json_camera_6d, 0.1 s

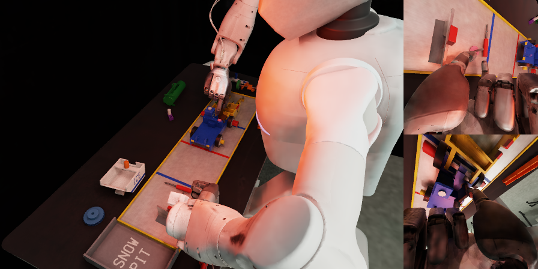R 73 -101 1083, -1 74 68, 61 -53 59, 26, tips -52 -75 197, -50 -111 197, -28 -77 96, -8 -81 90, 9 -89 81. L -39 196 837, -57 -8 82, 75 -45 48, 20, tips -51 79 193, -50 108 194, -29 79 95, -10 81 92, 9 87 82. Camera 765, 0 -73 -68
{"right": {"position": [0.073, -0.101, 1.083], "rotation": [-0.794, -0.415, 0.445, 0.608, -0.533, 0.588], "gripper": 0.026, "thumb": [-0.052, -0.075, 0.197], "index": [-0.050, -0.111, 0.197], "middle": [-0.028, -0.077, 0.096], "ring": [-0.008, -0.081, 0.090], "little": [0.009, -0.089, 0.081]}, "left": {"position": [-0.039, 0.196, 0.837], "rotation": [-0.329, -0.892, -0.311, 0.753, -0.446, 0.483], "gripper": 0.020, "thumb": [-0.051, 0.079, 0.193], "index": [-0.050, 0.108, 0.194], "middle": [-0.029, 0.079, 0.095], "ring": [-0.010, 0.081, 0.092], "little": [0.009, 0.087, 0.082]}}

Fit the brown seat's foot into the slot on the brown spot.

{"right": {"position": [0.076, -0.103, 1.084], "rotation": [-0.683, -0.498, 0.534, 0.730, -0.458, 0.507], "gripper": 0.000, "thumb": [-0.052, -0.075, 0.197], "index": [-0.050, -0.111, 0.197], "middle": [-0.028, -0.077, 0.096], "ring": [-0.008, -0.081, 0.090], "little": [0.009, -0.089, 0.081]}, "left": {"position": [-0.039, 0.196, 0.837], "rotation": [-0.329, -0.892, -0.311, 0.753, -0.446, 0.483], "gripper": 0.020, "thumb": [-0.051, 0.079, 0.193], "index": [-0.050, 0.108, 0.194], "middle": [-0.029, 0.079, 0.095], "ring": [-0.010, 0.081, 0.092], "little": [0.009, 0.088, 0.082]}}
